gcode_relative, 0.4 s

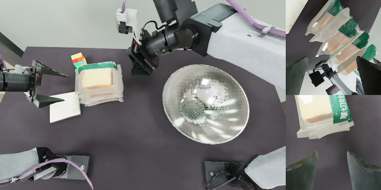R 314 46 191, 4 81 -59, 99 -11 -8, 51. L 258 307 128, 35 -55 -76, 79 -27 56, 86. Camera 55 0 561, 39 4 -92, 4 -100 -2

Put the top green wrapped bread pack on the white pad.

T1 G91 G1 X-1.4 Y19.7 Z-26.7 A2.5 B-2.0 C7.1 S50.4
T2 G91 G1 X6.5 Y-18.9 Z16.4 A-4.2 B-19.0 C-15.6 S87.0
